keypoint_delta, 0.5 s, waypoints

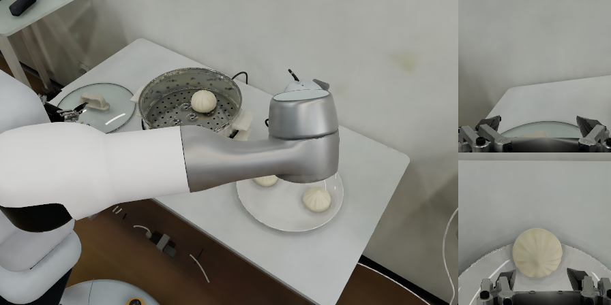R 233 851 751, 25 91 34, 82 -1 -57, 61. L -483 806 917, 33 22 92, 90 23 -38, 90. Camera 966, 0 76 65, 100 0 0

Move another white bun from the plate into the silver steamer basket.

R480575476521437585569439550
